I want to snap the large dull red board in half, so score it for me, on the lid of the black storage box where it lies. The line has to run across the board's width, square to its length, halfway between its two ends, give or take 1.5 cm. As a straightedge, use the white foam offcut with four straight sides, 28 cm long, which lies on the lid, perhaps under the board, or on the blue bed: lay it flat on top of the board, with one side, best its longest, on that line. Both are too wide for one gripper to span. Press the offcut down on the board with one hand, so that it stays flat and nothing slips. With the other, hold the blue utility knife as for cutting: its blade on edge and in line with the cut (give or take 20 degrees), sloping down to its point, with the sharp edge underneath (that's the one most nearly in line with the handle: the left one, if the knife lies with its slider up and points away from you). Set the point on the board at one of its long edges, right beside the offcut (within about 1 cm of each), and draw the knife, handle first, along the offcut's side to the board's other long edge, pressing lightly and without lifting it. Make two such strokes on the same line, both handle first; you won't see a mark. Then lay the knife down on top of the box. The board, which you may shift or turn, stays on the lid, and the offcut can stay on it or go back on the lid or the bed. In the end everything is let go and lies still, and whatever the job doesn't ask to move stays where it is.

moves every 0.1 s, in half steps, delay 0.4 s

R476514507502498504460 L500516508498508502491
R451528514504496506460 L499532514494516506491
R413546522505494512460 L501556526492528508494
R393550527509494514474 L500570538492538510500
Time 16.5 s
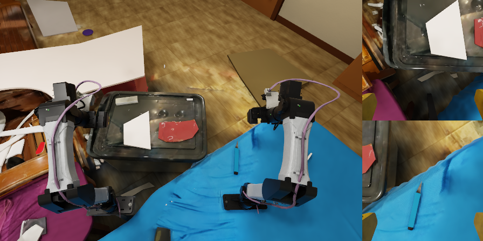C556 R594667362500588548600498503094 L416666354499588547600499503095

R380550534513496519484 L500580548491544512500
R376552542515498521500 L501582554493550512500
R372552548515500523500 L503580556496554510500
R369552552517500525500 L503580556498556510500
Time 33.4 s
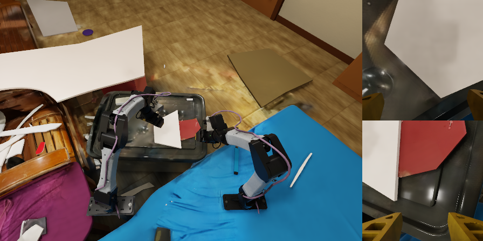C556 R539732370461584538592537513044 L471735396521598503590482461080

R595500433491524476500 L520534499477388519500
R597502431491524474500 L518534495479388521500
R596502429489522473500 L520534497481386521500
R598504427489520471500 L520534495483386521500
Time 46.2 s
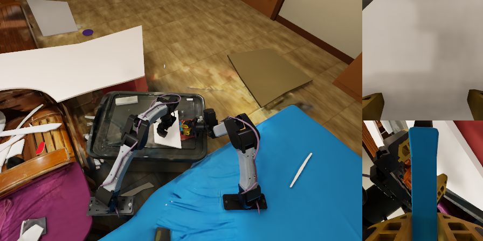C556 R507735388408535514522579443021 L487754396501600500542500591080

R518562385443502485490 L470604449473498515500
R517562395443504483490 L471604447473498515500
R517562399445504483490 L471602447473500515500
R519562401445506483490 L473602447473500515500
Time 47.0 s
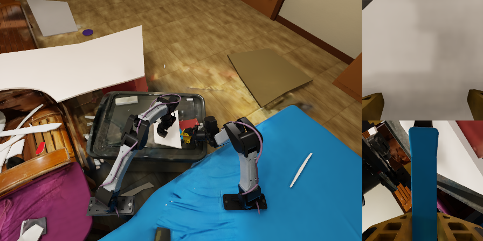C556 R508736373407535513522580444021 L487754396501600500542500591080

R525560405447506481490 L473604447473500515500
R525560405449506481490 L473602447473500515500
R525562405449506481490 L471602447473500515500
R527562405449506481490 L470602449473498515500
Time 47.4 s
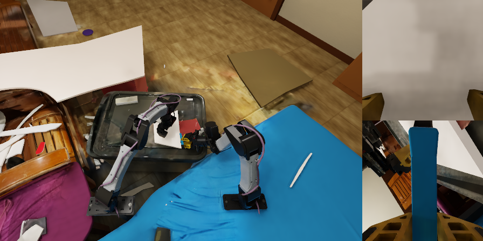C556 R508736366407535513522580444021 L487754396501600500542500591080

R527560407449504481490 L470604449473498515500
R527560407449504481490 L471602447473500515500
R526560423449506481490 L471602447473500515500
R523560437451506482490 L473604447473500515500
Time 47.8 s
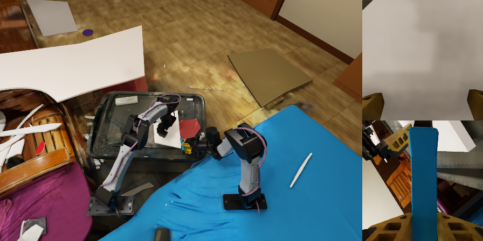C556 R509736359407535513523580444021 L487754396501600500542500591080

R522560449451506480490 L473604447473500515500
R520556457455504482490 L471602447473500515500
R520556457455504482490 L470602449473498515500
R520556457455504482490 L470604449473498515500
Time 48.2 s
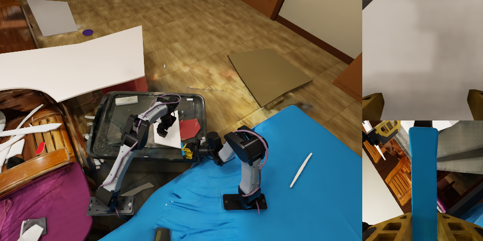C556 R510736351407536512523578442021 L487754396501600500542500591080

R520556457455504482490 L471604447473500515500
R520556457457504482490 L473602447473500515500
R514532469477504489490 L473604447473500515500
R507508480498502496490 L471604447473500515500
R505486488504502498490 L470604449473498515500
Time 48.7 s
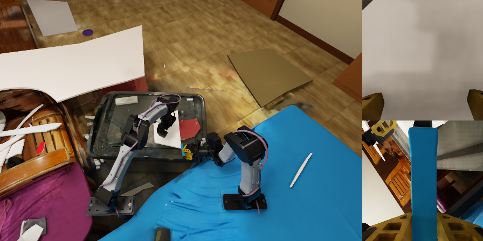C556 R510736351407536512522578441021 L487754396501600500542500591080

R502464498508500502490 L470604449473498515500
R502442504506500502490 L471602447473500515500
R502422508508500502490 L471604447473500515500
R504414510510498502490 L473604447473500515500
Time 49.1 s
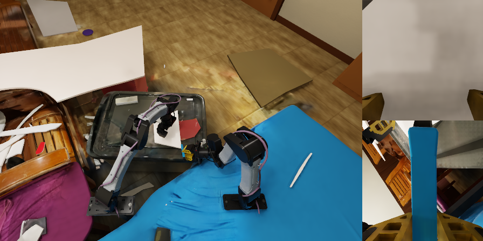C556 R510736349407536513522578442021 L487754396501600500542500591080

R506418510508498500490 L473604447473500515500
R505448526 L471602447473498515500
R502468542 L471604447473498515500
R496482576508498500490 L471604447473498515500
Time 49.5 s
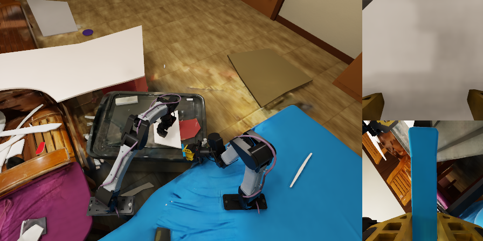C556 R511728348407535513521579442021 L487754396501600500542500591080

R491488600508496502490 L471604447473500515500
R488488618510494502490 L471604447473500515500
R490484624512494503490 L471604447473500515500
R490484616512492503490 L471604447473498515500
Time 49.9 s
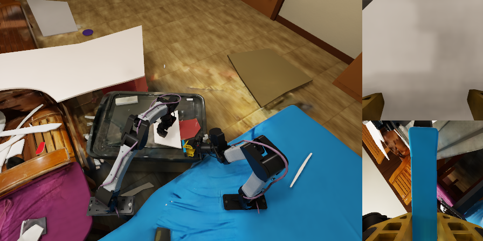C556 R511723353408536514522577440021 L487754396501600500542500591080

R491490606512492503490 L471604447473498515500
R490510582510492502490 L471604447473500515500
R491522562508492502490 L473604447473500515500
R492530548508492502490 L471604447473500515500
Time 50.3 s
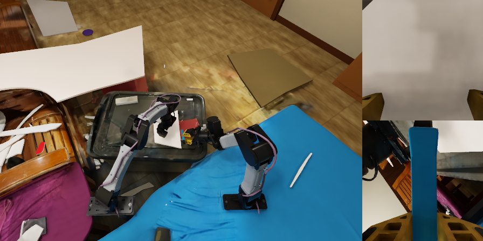C556 R509724373408536515521577440021 L487754396501600500542500591080

R492528548510494502490 L471604447473498515500
R496506540514494505490 L471602447473498515500
R499486530516494505490 L471604447473500515500
R501480520514496505490 L471604447473500515500
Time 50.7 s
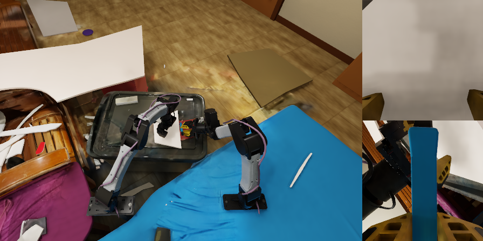C556 R507731383408538513522576439021 L487754396501600500542500591080

R501480518512496505490 L471604447473500515500
R501480518512496505490 L473604447473500515500
R501478518512496505490 L473604447473500515500
R501482516512496505490 L471604447473498515500
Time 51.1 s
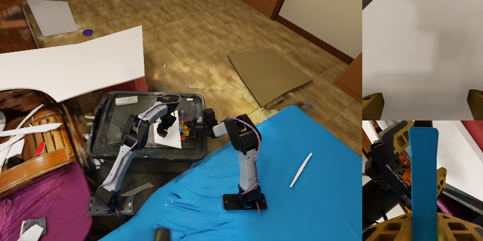C556 R506734386408537513523576439021 L487754396501600500542500591080

R502486508508498502490 L471602447473498515500
R500494502 L471604447473498515500
L471604447473500515500
L471602447473500515500
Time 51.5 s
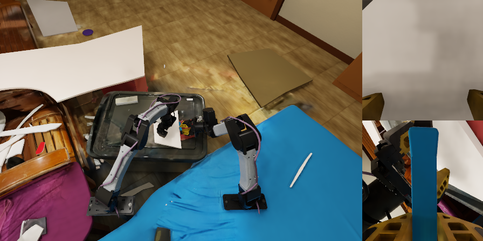C556 R506733387408536513522578441021 L487754396501600500542500591080

L471602447473500515500
R500504500 L471604447473498515500
R500510502 L471604447473498515500
R500516500 L471604447473500515500
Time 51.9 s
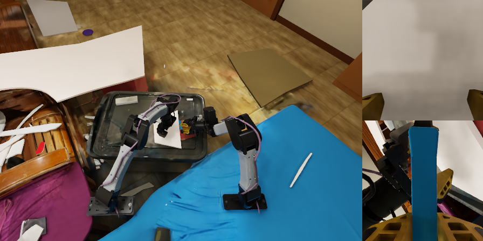C556 R506732388407535513522579443021 L487754396501600500542500591080

R500522500 L471602447473500515500
R507544488486502495490 L471602447473500515500
R513564479472506491490 L471604447473500515500
R517572471465508486490 L473604447473500515500
R520578463457510484490 L473604447473500515500
R519576441455508484490 L471604447473498515500
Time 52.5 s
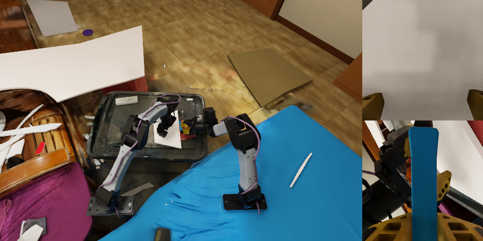C556 R506734388407535513522579443021 L487754396501600500542500591080

R518572419453508484490 L471604447473498515500
R517568401451508484490 L471602447473498515500
R517564389447506483490 L471604447473500515500
R515562389445508481490 L471602447473500515500
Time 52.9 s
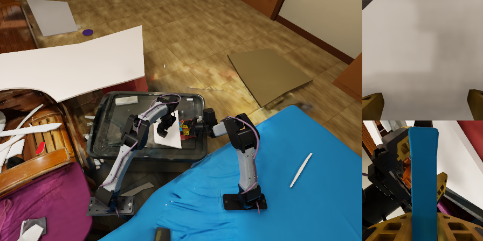C556 R506735388407535513522579443021 L487754396501600500542500591080

R515564395447508481490 L471604447473500515500
R517564399449508481490 L471604447473498515500
R519564401449508481490 L471604447473498515500
R521564401449510481490 L471604447473500515500
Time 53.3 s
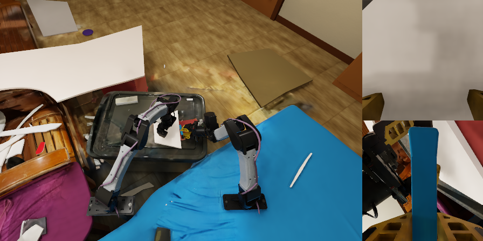C556 R507736380407535512522580444021 L487754396501600500542500591080

R521564401449510481490 L471602447473500515500
R523562403449510481490 L471602447473500515500
R523562405451510482490 L471604447473500515500
R525562403451510482490 L471604447473498515500
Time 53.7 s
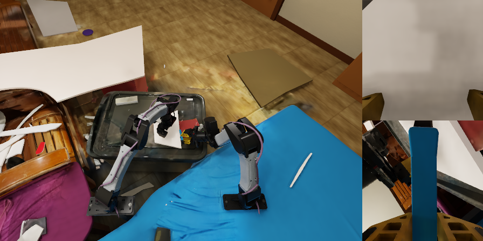C556 R508735372407535512523579444021 L487754396501600500542500591080

R525562403451508482490 L473604447473500515500
R525562405451508480490 L471604447473500515500
R527562405451510480490 L471604447473500515500
R527562405451510480490 L471602447473498515500
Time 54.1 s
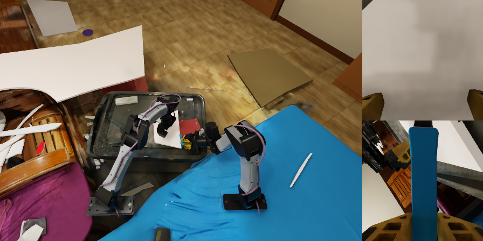C556 R508735365407535511523579444021 L487754396501600500542500591080

R527562403451510480490 L473604447473500515500
R526562421451510480490 L471604447473498515500
R525560437451508480490 L471602447473498515500
R524560449453508480490 L471604447473498515500
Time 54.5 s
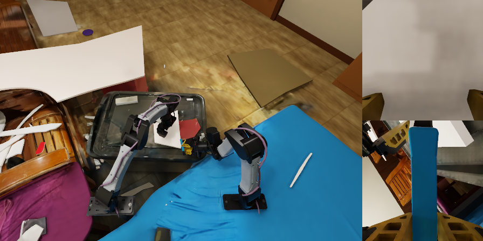C556 R509735357407535511523579444021 L487754396501600500542500591080

R524562449453508480490 L471604447473500515500
R522562449453508480490 L471602447473500515500
R524562449453508480490 L471604447473500515500
R522560453453508480490 L471604447473498515500
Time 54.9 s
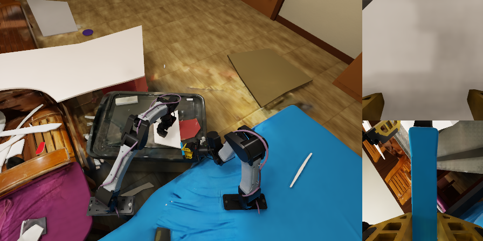C556 R509735352407535511523579443021 L487754396501600500542500591080

R522556459457508482490 L471604447473498515500
R522556461457508482490 L473602447473500515500
R522556461459506482490 L473602447473500515500
R522556461459506482490 L471602447473500515500
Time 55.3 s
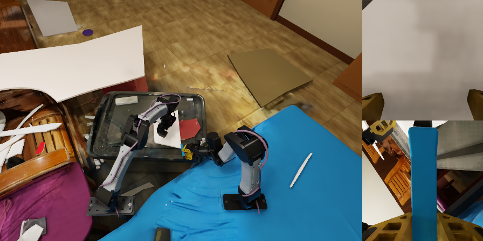C556 R510736351407536511523578442021 L487754396501600500542500591080

R522556461459506480490 L471602447473498515500
R513534473479506489490 L471602447473498515500
R507510482500504496490 L471604447473498515500
R505488488506502498490 L471604447473500515500
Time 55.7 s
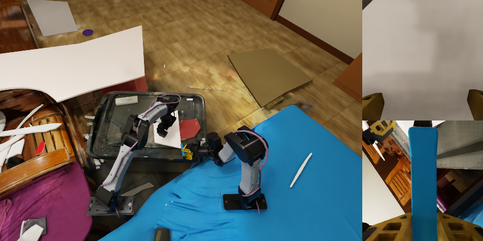C556 R510736351407536511523577441021 L487754396501600500542500591080

R500464500510502502490 L471602447473500515500
R500442504508502502490 L478582459479500513500
R500422508510502502490 L483562471486498509500
R501412512512500503490 L489544479490498508500
R503416512512500503490 L492526490494498504500
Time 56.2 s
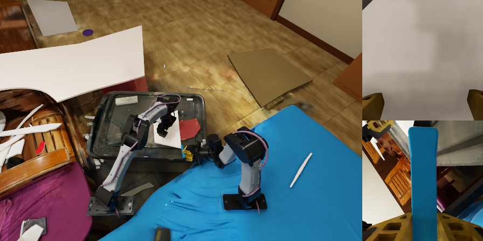C556 R510736349408536512523577441021 L487754396501600500542500591080

R503446512510500500490 L496510496498500502500
R499466512510498500490 L500494502502500500500
R497476516510498502490 L500468502
R495472520514498505490 L500442500
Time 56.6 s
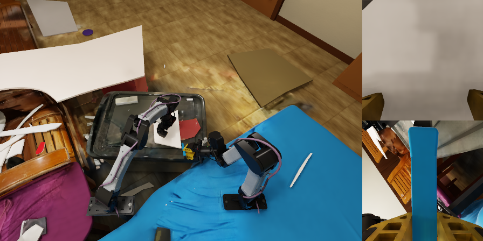C556 R511727348407536512522577441021 L487754396501600500542500591080

R495466522518498507490 L500414500
R493464524520498507490 L498394500
R472462535524498497490 L472408491500494502500
R452462542527500489490 L445432479498488502500
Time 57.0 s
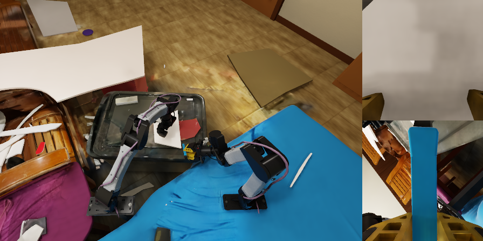C556 R512726347408539511524574437021 L487752396501600500542500591080

R421482560533500474490 L398452461496480504500
R401512567534500458490 L364462461496472502500
R390548579537500442490 L341460472502466500500
R392578585535500430490 L341454484508464498500
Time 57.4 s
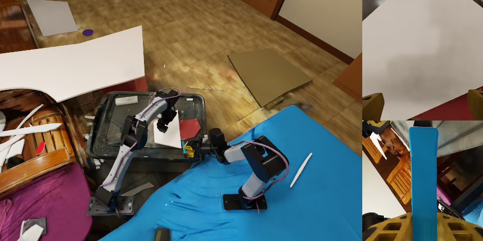C556 R510722350408537512524578442021 L488741397502600502542497591080

R398592585538496422490 L345454482510466498500
R404592583540492420490 L347458477510468498500
R416588576540488420490 L345460470508470500500
R429586567538484420490 L343462466506472500500
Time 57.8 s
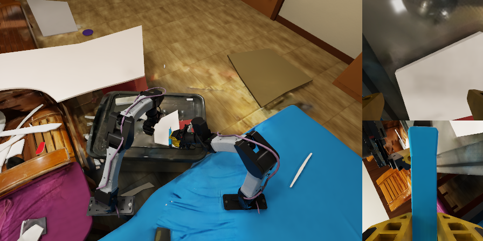C556 R490717362413546517537584461021 L465736389499600496529504596080

R443588555534484424490 L365468471504476500500
R454588546530482425490 L391474475504482502500
R468602535525484431490 L441484481502492502500
R477612529521484435490 L477492485
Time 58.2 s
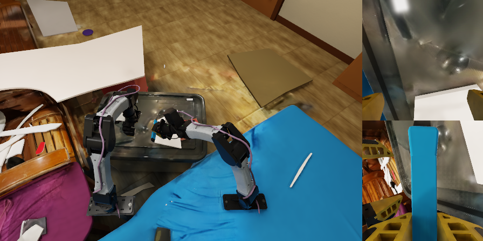C556 R469724377429566525563575482021 L439729384501600499508501600080

R493608516515486445490 L498496490
R504596508510490452490 L500496490
R518586497504494464490 L500496490
R516576495501498474490 L500496492
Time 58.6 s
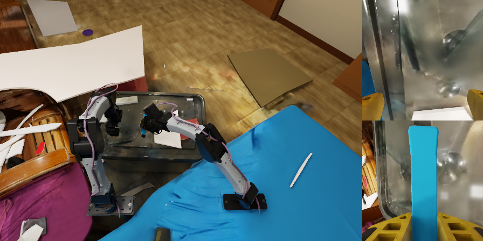C556 R453732388446578533583556503021 L421725382501600501496499600080

R514574493501500482490 L500496494
R508572496501502486490 L500496496
R504568496503502488490
R502566498502502490490
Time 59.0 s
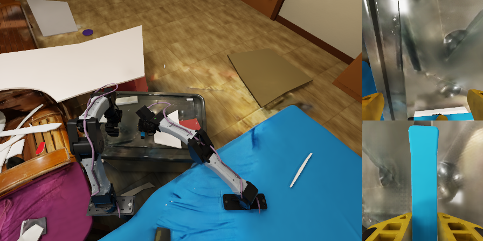C556 R452742390456584533590543509021 L421725381501600501497499600080

R500556498502502492490
R498544500504502494490
R496532500506502496490
R496524502506502498490
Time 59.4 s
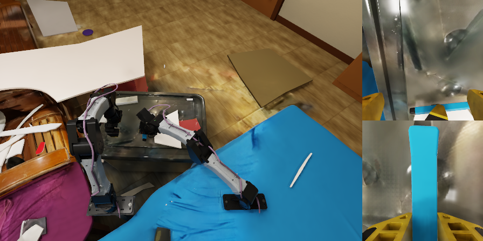C556 R454748390460586532591540509021 L422725381500600501497499600080

R498526500504502496490
R502530496502502494490
R502528496502502494490
R502528494502502494490
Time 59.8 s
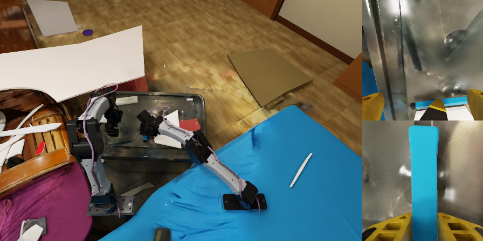C556 R453750390459585532591540509021 L421725381500600501497499600080

R502526494
R504524494
R504516498
R504506500
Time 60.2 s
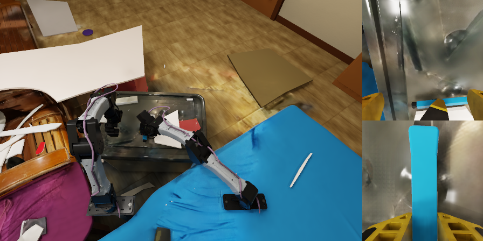C556 R453751390460585534591540510021 L421725380500600501497499600080

R502498502
R502494502
R502494502
R500494502
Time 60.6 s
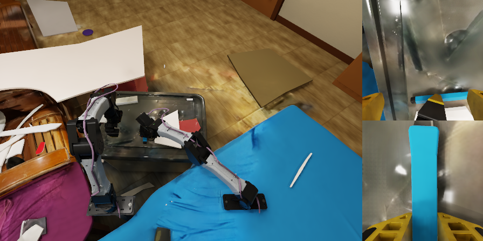C556 R453754389462586534592537510021 L421725380500600501497499600080

R500492502
R500490504
R500490504
R498492502
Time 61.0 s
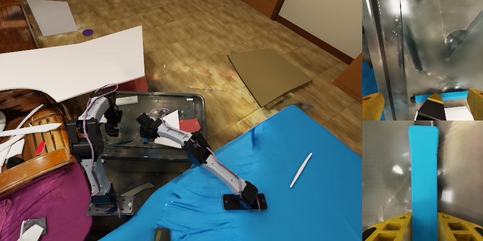C556 R453755389462586534592537509021 L421725380500600501497499600080

R498492500
R498492500
R498492502
R498492502
R498492502
R498492500
R498492500
R498492500500500502514
R498492500500500502513
R498492500500500502511
R500494500
R500494500
R500494500
R502478494
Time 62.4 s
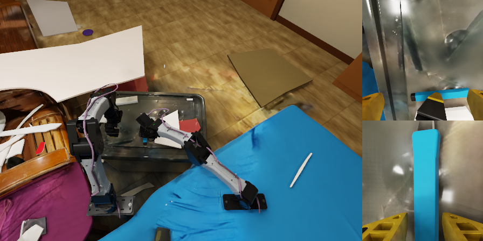C556 R453755389462586534592537509033 L421725380500600501497499600080

R508460490
R515428485
R517400485
R519384483
R523384479
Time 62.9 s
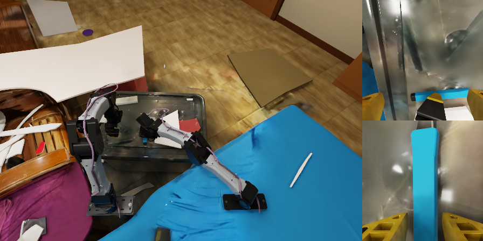C556 R454755389462587533593537509033 L421725380500600501497499600080

R521430483
R517478487496500494500
R513518489494500492500
R513536489492500490500
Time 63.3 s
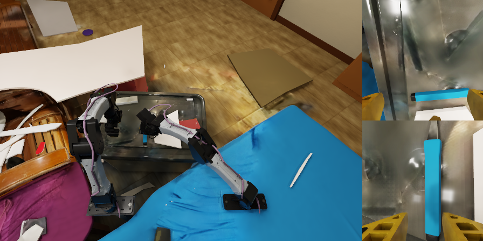C556 R456739387460585534592539509033 L421725380500600501497499600080

R510532492494500492500
R508532492494500492500
R506530494496500494500
R504526496496500494500
